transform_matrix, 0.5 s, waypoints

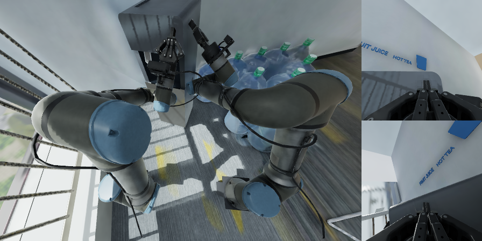R 631 -8 870, 43 67 60, 89 -24 -38, 0. L 555 65 872, 70 -18 69, -27 -96 2, 0. Camera 53 -8 1061, 48 7 -87, 7 -100 -4
right matrix: 0.106 0.894 0.435 0.631 -0.700 -0.243 0.671 -0.008 0.706 -0.375 0.600 0.870; gripper: 0.000
left matrix: -0.660 -0.272 0.701 0.555 0.203 -0.962 -0.183 0.065 0.724 0.021 0.690 0.872; gripper: 0.000

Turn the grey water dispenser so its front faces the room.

right matrix: 0.342 0.813 0.471 0.663 -0.704 -0.110 0.702 -0.039 0.623 -0.572 0.535 0.868
left matrix: -0.613 -0.261 0.746 0.580 0.187 -0.965 -0.184 0.022 0.768 0.027 0.640 0.870
